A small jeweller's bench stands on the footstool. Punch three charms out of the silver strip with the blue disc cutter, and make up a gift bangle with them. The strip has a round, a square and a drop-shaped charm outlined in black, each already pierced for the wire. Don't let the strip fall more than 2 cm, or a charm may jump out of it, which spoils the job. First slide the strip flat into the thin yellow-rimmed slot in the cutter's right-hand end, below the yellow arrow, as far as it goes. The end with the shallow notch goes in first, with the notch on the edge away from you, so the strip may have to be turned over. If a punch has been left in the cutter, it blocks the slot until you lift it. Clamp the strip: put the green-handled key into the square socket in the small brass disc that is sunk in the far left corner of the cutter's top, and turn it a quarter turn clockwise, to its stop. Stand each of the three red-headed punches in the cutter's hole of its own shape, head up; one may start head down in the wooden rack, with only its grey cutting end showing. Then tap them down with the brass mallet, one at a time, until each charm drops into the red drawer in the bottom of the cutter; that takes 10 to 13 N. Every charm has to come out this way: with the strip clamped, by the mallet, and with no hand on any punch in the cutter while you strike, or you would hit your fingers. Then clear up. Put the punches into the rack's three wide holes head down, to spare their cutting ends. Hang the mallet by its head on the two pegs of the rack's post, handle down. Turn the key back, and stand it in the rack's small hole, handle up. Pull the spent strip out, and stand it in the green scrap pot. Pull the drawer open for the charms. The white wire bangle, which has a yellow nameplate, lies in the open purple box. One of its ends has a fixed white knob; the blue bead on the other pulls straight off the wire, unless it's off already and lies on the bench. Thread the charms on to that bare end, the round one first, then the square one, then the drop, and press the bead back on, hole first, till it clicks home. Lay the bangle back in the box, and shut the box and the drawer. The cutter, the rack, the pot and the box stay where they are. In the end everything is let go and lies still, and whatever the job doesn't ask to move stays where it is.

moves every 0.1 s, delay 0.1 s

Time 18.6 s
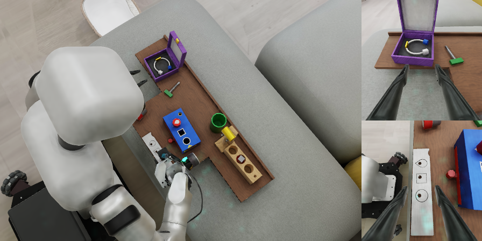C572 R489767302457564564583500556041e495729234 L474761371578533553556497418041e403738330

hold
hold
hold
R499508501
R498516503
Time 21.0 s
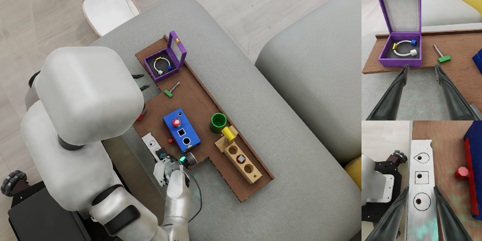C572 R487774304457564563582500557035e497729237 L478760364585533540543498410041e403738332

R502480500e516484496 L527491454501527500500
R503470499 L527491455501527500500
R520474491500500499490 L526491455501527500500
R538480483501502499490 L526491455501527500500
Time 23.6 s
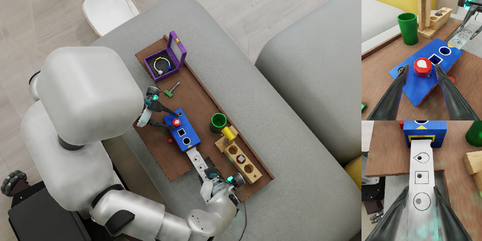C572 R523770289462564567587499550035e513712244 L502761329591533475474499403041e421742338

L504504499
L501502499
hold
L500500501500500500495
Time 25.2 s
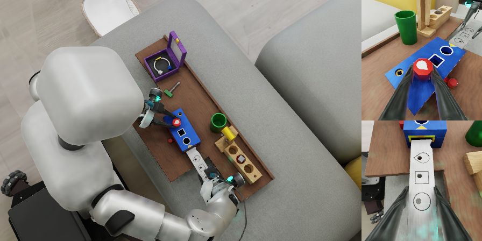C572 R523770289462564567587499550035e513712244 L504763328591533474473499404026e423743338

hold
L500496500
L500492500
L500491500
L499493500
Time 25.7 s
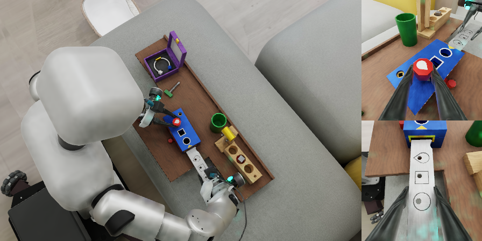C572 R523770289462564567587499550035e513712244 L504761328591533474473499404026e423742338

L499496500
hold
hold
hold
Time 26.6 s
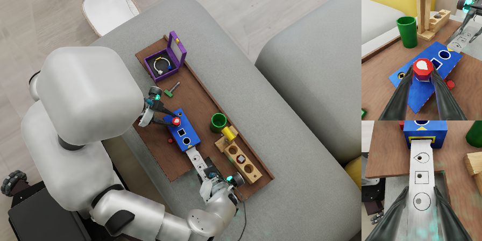C572 R523770290462564567587500549035e513712244 L503760328591533474473499404026e422742338

R498500503e503495505
R499500503e504494506
R499500502
R499500502
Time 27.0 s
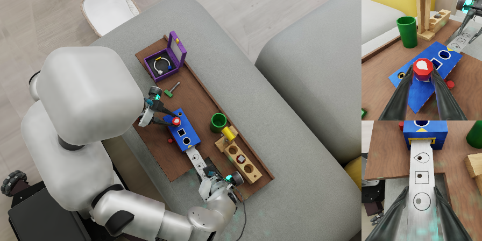C572 R522770290462564567587500549035e514710245 L503760328591533474473499404026e422742338

R499500502
R499500502
hold
hold
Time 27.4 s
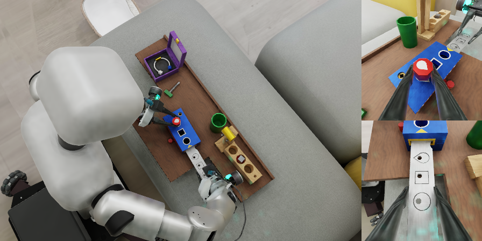C572 R522770291463564567587499549035e514710246 L503760328591533474473499404026e422742338

hold
R497500506500501500509
R494500511
R492500515
R491499517
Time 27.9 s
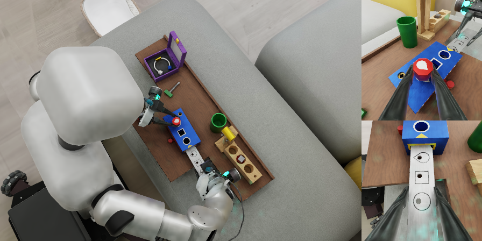C572 R520771294463564567588500548036e515711246 L503760328591533474473499404026e422742338

R490499518
R490500519
R491500518
R491499516e502499512
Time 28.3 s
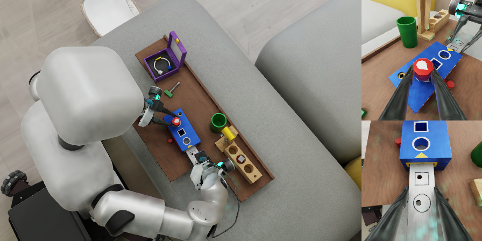C572 R516771302463564567588500548036e515711249 L503760328591533474473499404026e422742338

R494499512e502498510
R496500508
R498500504500500500514
R500500501500500500505
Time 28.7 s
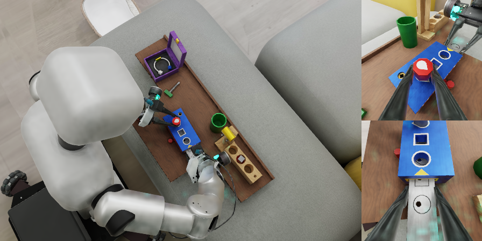C572 R514771306463564567587500549036e515711252 L503760328591533474473499404026e422742338

hold
hold
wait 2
R505500491498500499500
R510501483495500498500
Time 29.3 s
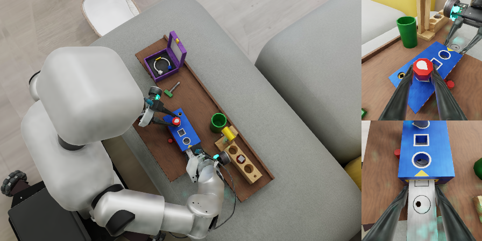C572 R514771306463564567587500549040e515711252 L503760328591533474473499404026e422742338

R513501477493500496500
R514501474492500495500
R511501479494500497500
R507501486496500498500
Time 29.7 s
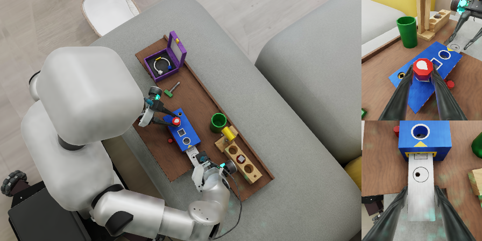C572 R519771297466572561587500549040e516708248 L503760328591533474473499404026e422742338

R504501493
R501500497
R500500498500500500495
R500501499500500500495
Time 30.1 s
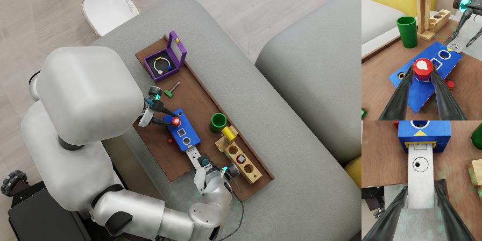C572 R521771294468574559587500549039e516707247 L503760328591533474473499404026e422742338

R500501499499500500495
R500501499499500500495
R500501499500500500495
R500501499500500500495
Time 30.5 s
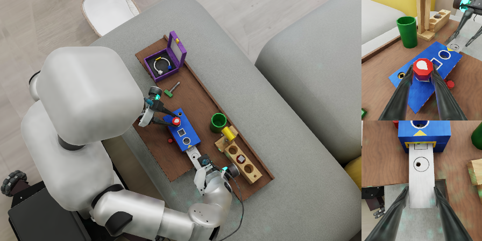C572 R521771294468574559587500549036e516707247 L503760328591533474473499404026e422742338

R497501505499500500509
R493501511
R489499519
R489498522e503498514
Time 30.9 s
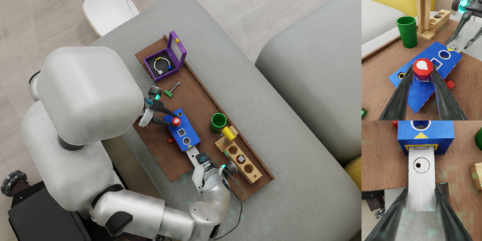C572 R519772297468575558588500548036e516707249 L503760328591533474473499404026e422742338

R490498520e502498514
R491498517
R493498512
R496498508
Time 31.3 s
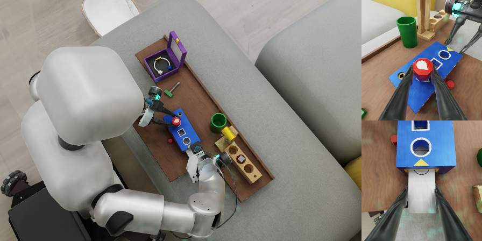C572 R515772304468575558587500548036e517707253 L503760328591533474473499404026e422742338

R498498506
R498498505
R499498504
R499498503
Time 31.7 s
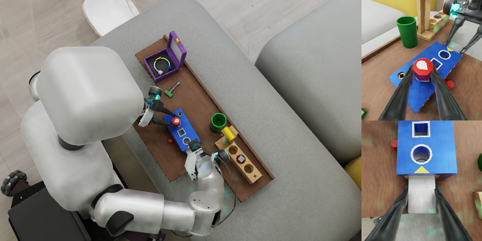C572 R514771305468575558587500549036e517707254 L503760328591533474473499404026e422742338

R499499502
R500499502
R500498502
R500499502
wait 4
R500500500501500500514
R500500500501500500505
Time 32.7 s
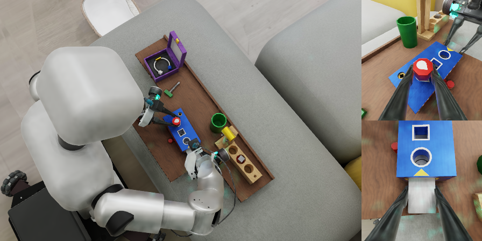C572 R514771306467574558587500549037e517708254 L503760328591533474473499404026e422742338

hold
hold
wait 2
R502500497
R503500494
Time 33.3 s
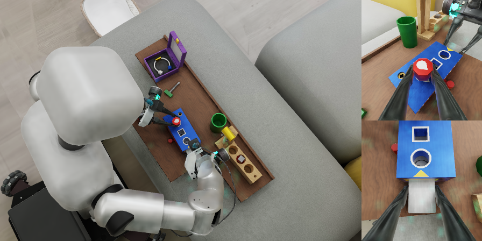C572 R514771306467574559587500549040e517708254 L503760328591533474473499404026e422742338

R503500494
R503500495
R502500497
hold
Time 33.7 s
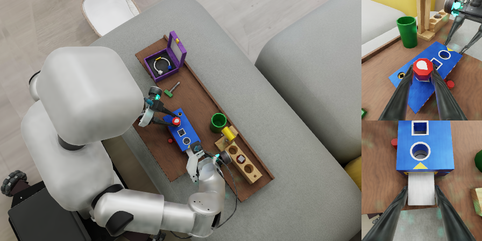C572 R515771304468574559587499549040e517707253 L503760328591533474473499404026e422742338

R500500499499500500495
R500500499499500500495
R499499500500500500495
R499499500500500500495
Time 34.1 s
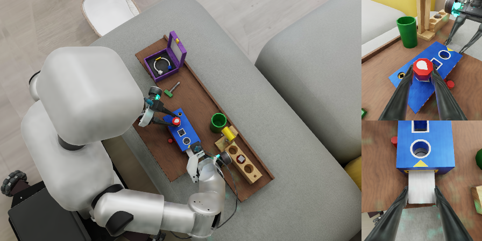C572 R515771303468574558587500549036e517707253 L503760328591533474473499404026e422742338

R500500500500500500495
R500500500500500500495
R498500503500500500509
R496500507
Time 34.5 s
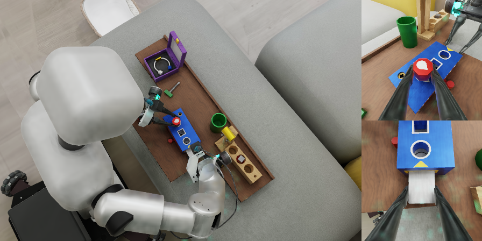C572 R515771304468575558587500549036e517707253 L503760328591533474473499404026e422742338

R496500507
R498500505
R499499503
R499499502
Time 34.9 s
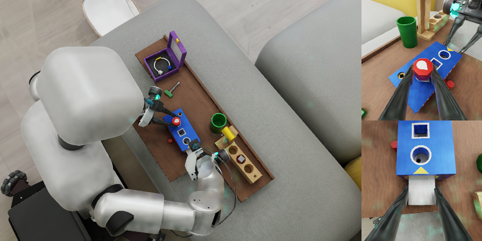C572 R514771305468575558587500549036e517707254 L503760328591533474473499404026e422742338

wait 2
R500499501501500500514 L500501500500499500490
R500499501501500500505 L500502500
L500502500
L500502500
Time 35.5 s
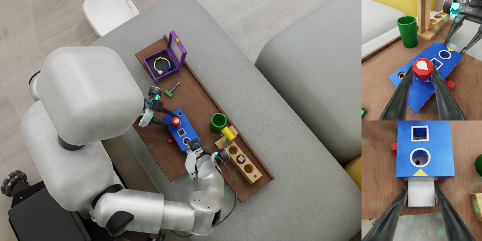C572 R514771306468574559587500549040e517707254 L503760328591533475474499404026e422742338

R501492497 L500502500500500500514
R503483494 L500502500500500500512
R505483494 L500500500500500500507
R504486495
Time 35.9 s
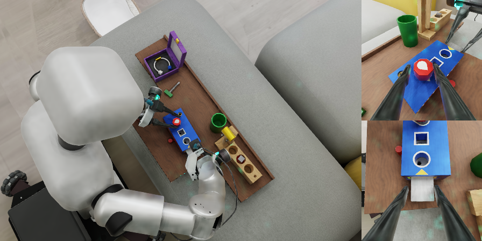C572 R515767304468574559587499549040e517705252 L503760329591533475474499404036e422742338

R502493497 L495492501
R501499499 L489484503
R500500499 L488486509506508502505
L489490513513516503505
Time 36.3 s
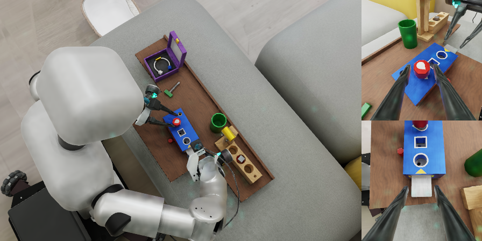C572 R516764304468574559587499549040e517702250 L500756329590534472470500404037e420742340

L494496516517520503500
L498503516519522505500
L500505516519522505500
L500504515519522505500e517479534
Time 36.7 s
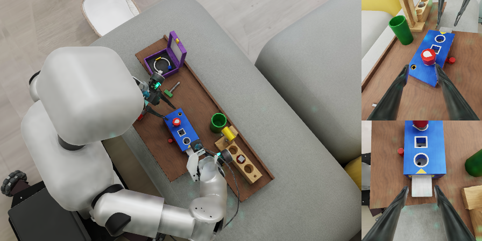C572 R515764304468574559587499549040e517702250 L498756334576549456442519421041e422737352

Re501496504 L499505515519522505500e519476532
Re501496505 L499505517520523505500
L499505516519523505500
L500504517519523504500
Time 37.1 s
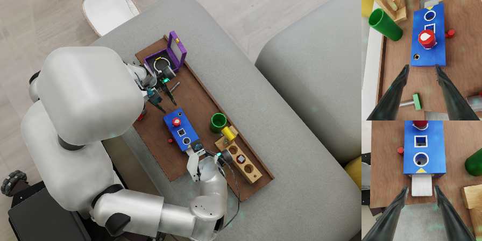C572 R516764303468574559587499549040e518701251 L497759339554567449417531454041e431727365

L500504518520522504500
L500503518520522505500
L500503518520523505500
L501503517520523504500
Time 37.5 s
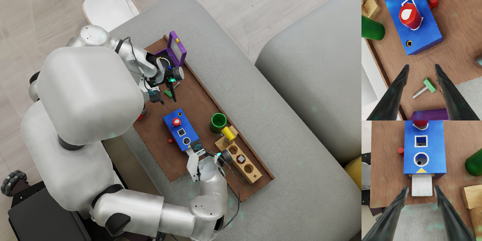C572 R516764303468574559587499549040e518701251 L495762346530585456405531495041e443711371

L501504516519523504500
L500504515519523505500
L500504515519523505500
L500503515519523505500
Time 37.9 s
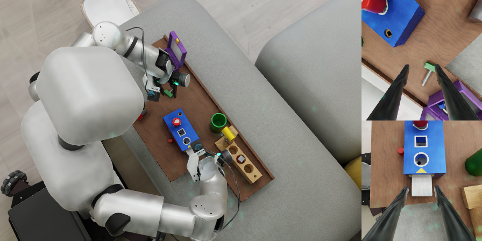C572 R516764303468574559587499549040e518701251 L495764353511596475409520536041e453702369

L500505514517521505500
L501506513516520504500
L500508507510512502500e513496488
L500510502504505501500e510500490
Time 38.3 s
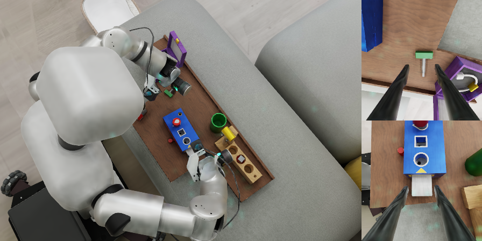C572 R516764303468574559587499549040e518701251 L494767358500600497424502564041e459700364

L501506503
L500502500
hold
hold
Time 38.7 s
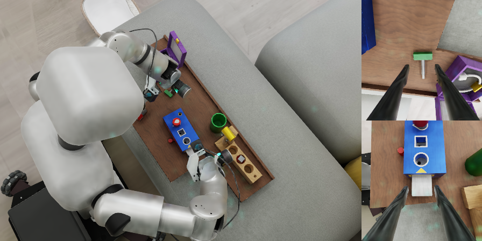C572 R516764303468574559587499549040e518701251 L494769359500600500426500567041e461700362

L500506500
L499513499499499500500
L498514499
L499511500
L500508500
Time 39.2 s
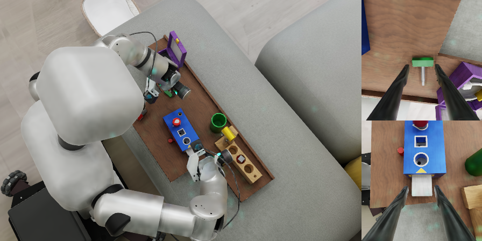C572 R516764303468574559587499549040e518701251 L494774359500600499425500566041e462703361

L500506499
L500503500
L499500500
L500500500500500500460
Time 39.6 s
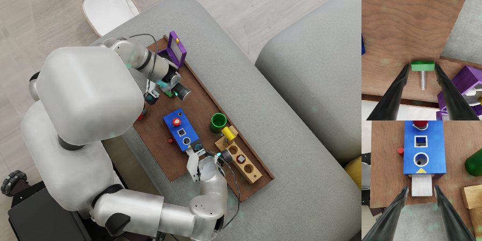C572 R516764303468574559587499549040e518701251 L494776359500600499425500566041e462705360

L500500501500500500460
L500500501500500500470
L500500500500500500470
L500500500500500500470
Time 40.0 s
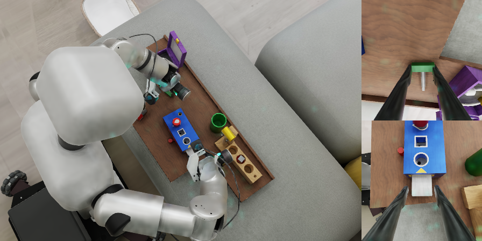C572 R516764303468574559587499549040e518701251 L494776359500600499425500566031e462704360

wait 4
L500490499
L500481499499499499490
L504479496491490494490
L505482492483482492490
L505486492481480491490
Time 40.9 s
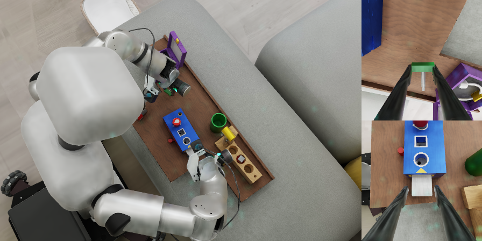C572 R516764303468574559587499549040e518701251 L494769357505599490419510558031e459700364

L505489491481480490490
L504491490481480491490e487498510
L504491491481480492490e487499509
L504490493482481492490
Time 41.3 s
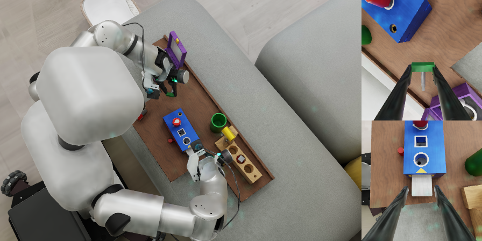C572 R516764303468574559587499549040e518701251 L497764353525591466409534524031e452700370

L505490491480480491490
L504491491480480491490
L504491491481480491490
L504491491481480491490
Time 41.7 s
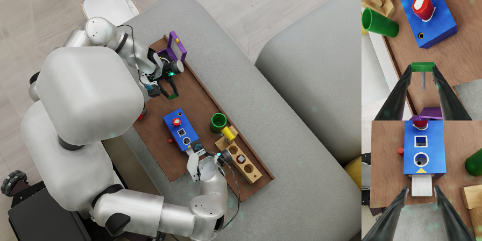C572 R516764303468574559587499549040e518701251 L499759349549573453414548485031e445703373

L503491492481481492490
L503491492481481492490
L504490492481480491490
L503491492480480492490
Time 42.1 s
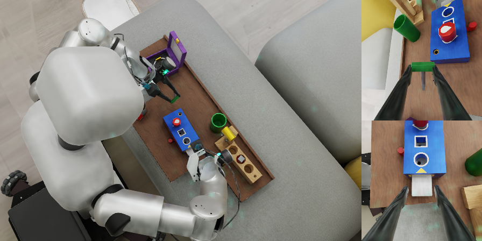C572 R516764303468574559587499549040e518701251 L501755345572550453431549446031e439707374

L503491492480481492490
L503491492480481491490
L503491491480480492490
L503491490480481492490
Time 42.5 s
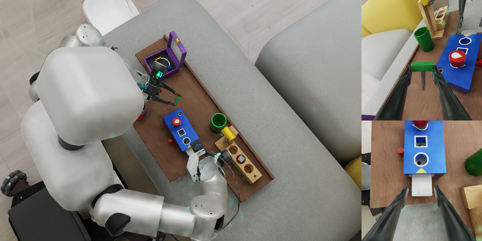C572 R516764303468574559587499549040e518701251 L503751343590527467459536416031e435714373

L503491490481481491490
L503491491481481491490
L503491491480481491490e493529480
L503501493485486494490e492528479
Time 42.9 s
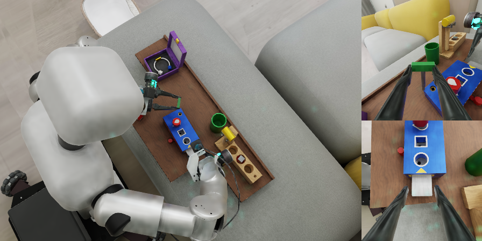C572 R516764303468574559587499549040e518701251 L505746339599507491490513401031e434722368

L501512495490492497490
L500509498495496498490
L500504499
L501502500
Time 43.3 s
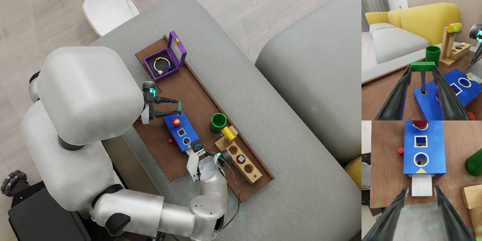C572 R516764303468574559587499549040e518701251 L505749338600502501501500400031e432730362

hold
Le495505495
Le495505496
hold
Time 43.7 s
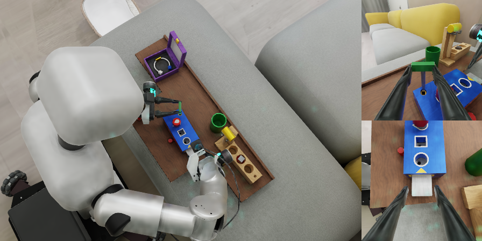C572 R516764303468574559587499549040e518701251 L505749338600501501501500400031e432731361

hold
hold
hold
hold
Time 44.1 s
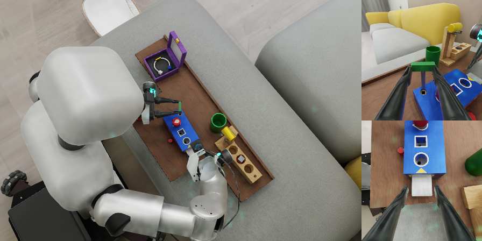C572 R516764303468574559587499549040e518701251 L505749338600501501501500400031e431731361

hold
hold
hold
L500502500500500501508
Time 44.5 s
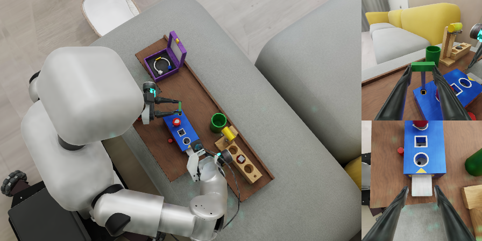C572 R516764303468574559587499549040e518701251 L505749338600501501501500400031e431731361

L500503500
L500504500501501501500
L500504499
L500505499e496505494
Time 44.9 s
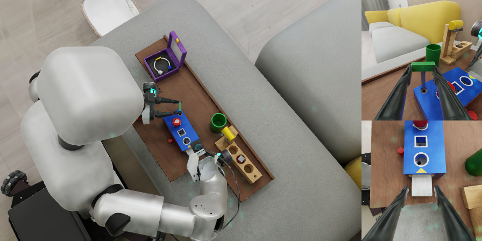C572 R516764303468574559587499549040e518701251 L505750338600503501501501400031e431731360

L500505499e495507493
L499505500
L500504500
hold
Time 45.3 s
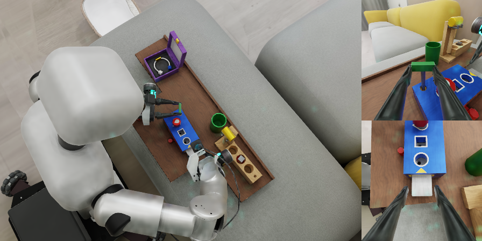C572 R516764303468574559587499549040e518701251 L505752337600503500500501400031e430733359

hold
hold
hold
L500501500500500500490
L500503500
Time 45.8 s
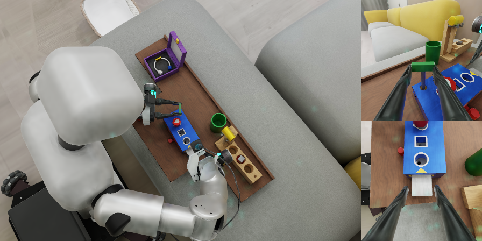C572 R516764303468574559587499549040e518701251 L505753337600503500500501400031e430733359

L500503500500513501490
L500501499500525501490
L499500500501528500490
L499500500501528500490
